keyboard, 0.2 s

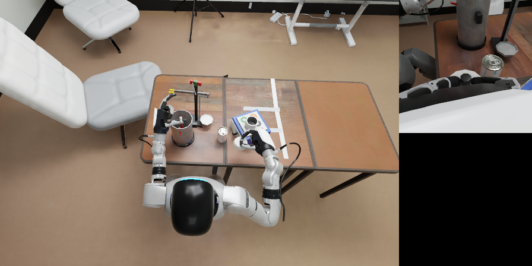R 200 916 469, -84 50 23, 26 0 97, 14, tips -19 121 166, -20 146 170, -20 111 95, -39 113 88, -57 125 83. L -87 789 566, 88 -43 19, -38 -41 83, 104, tips 4 71 174, 4 198 174, 13 112 98, 34 115 95, 53 125 92. Camera 1067, 0 87 49, 100 0 0

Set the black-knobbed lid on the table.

R> a11 f24 s14 e1 x14
